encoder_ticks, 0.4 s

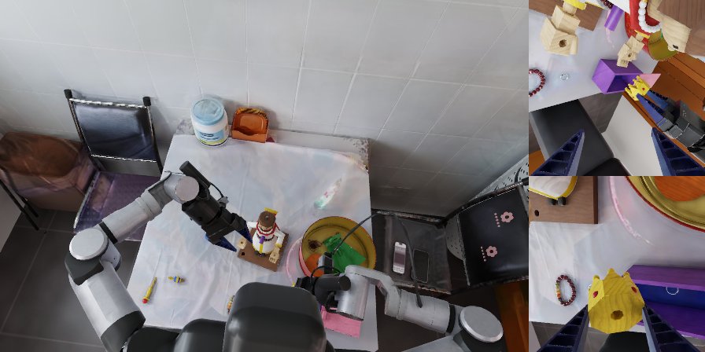R joints -51 -80 61 -143 -65 56 1, 242 -123 153, 19 36 -91, -18 -90 -40, 49. L joints -73 66 -63 -87 132 74 46, 343 80 252, -25 -65 -72, 32 -76 57, 64. Camera 28 0 1264, 49 3 -87, 11 -99 2
1466,1142,2738,418,1311,2689,2064,49,1218,2797,1329,1058,3545,2890,2573,64

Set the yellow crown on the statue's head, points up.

1623,1110,2690,378,1501,2496,2061,42,1395,2939,1359,908,3660,2747,2567,64
